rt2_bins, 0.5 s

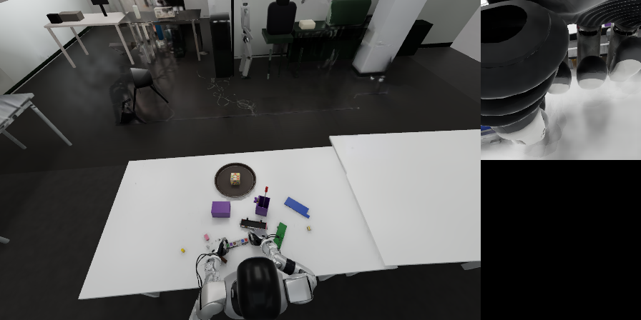R 253 -9 7, -10 47 -88, -98 -20 0, 0, tips -4 -91 126, -6 -105 125, 4 -79 86, 19 -84 84, 33 -87 74. L 229 108 18, 16 -56 -81, 97 24 3, 18, tips -10 82 132, -13 113 133, -1 79 85, 14 83 83, 28 83 77. Camera -73 42 1062, 64 -2 -77, -6 -100 -2

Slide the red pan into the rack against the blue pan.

0 126 137 128 127 128 127 255 128 128 128 128 128 128 128 128 128 128 128 128 128 128 128 128 128 128 128 128 128 255 128 128 128 128 128 128 128 128 128 128 128 128 128 128 128
